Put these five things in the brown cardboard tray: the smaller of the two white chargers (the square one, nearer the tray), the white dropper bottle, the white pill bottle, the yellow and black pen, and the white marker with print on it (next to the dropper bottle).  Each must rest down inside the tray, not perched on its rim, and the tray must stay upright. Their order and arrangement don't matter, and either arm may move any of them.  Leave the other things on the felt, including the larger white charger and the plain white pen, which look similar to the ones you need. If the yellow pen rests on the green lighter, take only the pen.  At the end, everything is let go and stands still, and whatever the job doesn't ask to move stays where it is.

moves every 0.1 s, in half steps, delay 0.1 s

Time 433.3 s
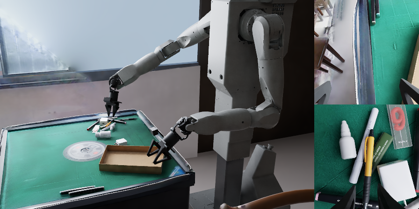C520 R425704760488590458404500527029e525610815 L492688590428562468469512594089e633657647 E500549

hold
hold
R501518503502508501493
R502534505502516501493
R504540501500514500500
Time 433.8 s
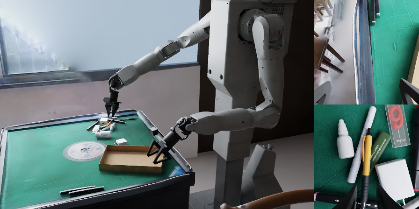C520 R424706760485590460405498531022e525611815 L492688590428562468469512594089e633657647 E500549

R512546502501508498500
R504534500
R501522498
R499514497
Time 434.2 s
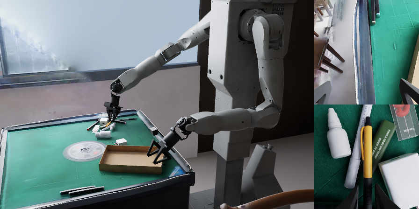C520 R426714760485591461406500534022e526615812 L492688590428562468469512594089e633657647 E500549

R498510499
R500506500
hold
hold
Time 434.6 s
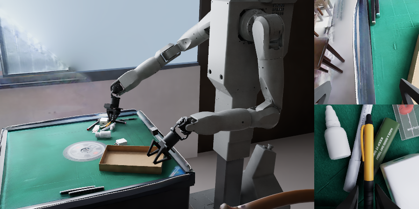C520 R426715760485591460406500535022e526615811 L492688590428562468469512594089e633657647 E500549

hold
R497498501500500500478
R499500502500500500478
R499500502500500500488
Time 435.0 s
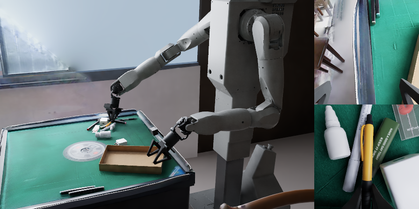C520 R426715760485591460406500535013e526615811 L492688590428562468469512594089e633657647 E500549

R500498500500500500488
R500478500500500500488
R499458502
R508426486
